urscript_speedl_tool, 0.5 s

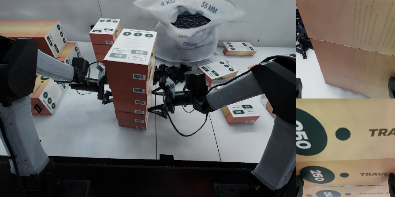R 29 467 403, -94 32 16, 17 2 99, 98. L -121 473 473, 93 33 14, 15 0 -99, 98. Camera 552, 1 75 66, 100 -2 0

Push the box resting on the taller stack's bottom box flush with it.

speedl(in_tool([-0.071, -0.011, -0.053, -0.02, -0.19, 0.25]), a=5) # right
rq_move(0) # right
speedl(in_tool([-0.047, -0.034, -0.051, 0.14, -0.13, -0.02]), a=5) # left
rq_move(0) # left
